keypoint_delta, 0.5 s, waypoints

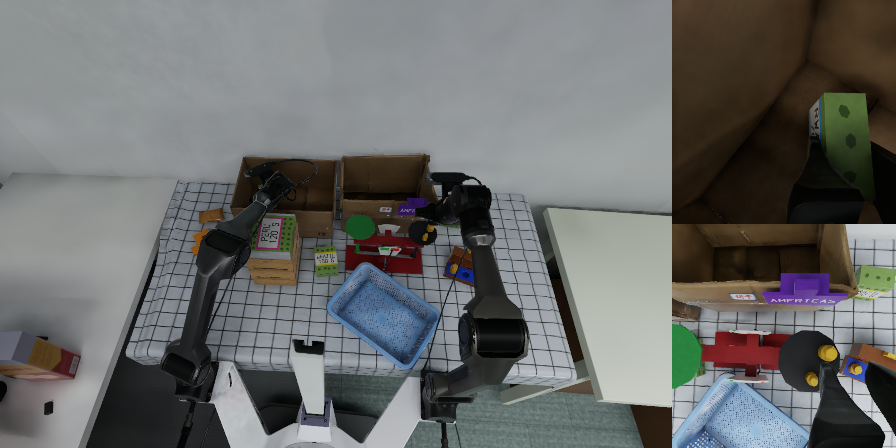R 273 768 517, 0 91 41, 100 0 0, 28. L -205 965 727, -30 84 46, 86 2 52, 28. Camera 1026, 1 84 54, 100 -2 0

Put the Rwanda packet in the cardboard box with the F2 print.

R500500499505500502496500502 L492510503467496486515497513
